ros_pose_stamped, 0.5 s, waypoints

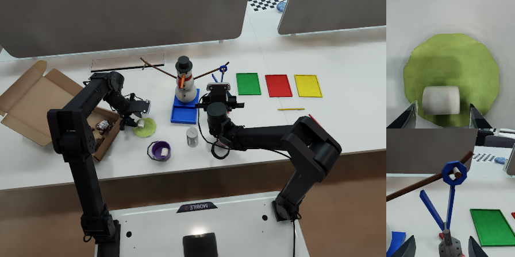R 416 -137 171, 97 -20 -15, -19 -98 10, 48. L 406 198 42, -9 -33 -94, -97 24 1, 46. Camera -101 5 824, 49 -3 -87, -11 -99 -2
right_pose: {position: {x: 0.4162, y: -0.1366, z: 0.1705}, orientation: {x: 0.756, y: -0.040, z: 0.646, w: 0.101}}
right_gripper: {position: 0.0479}
left_pose: {position: {x: 0.4057, y: 0.1975, z: 0.0419}, orientation: {x: 0.609, y: -0.774, z: 0.105, w: 0.139}}
left_gripper: {position: 0.0462}

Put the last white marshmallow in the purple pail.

right_pose: {position: {x: 0.4162, y: -0.1366, z: 0.1705}, orientation: {x: 0.756, y: -0.041, z: 0.646, w: 0.101}}
right_gripper: {position: 0.0477}
left_pose: {position: {x: 0.4055, y: 0.1912, z: 0.0219}, orientation: {x: 0.616, y: -0.768, z: 0.107, w: 0.137}}
left_gripper: {position: 0.0463}
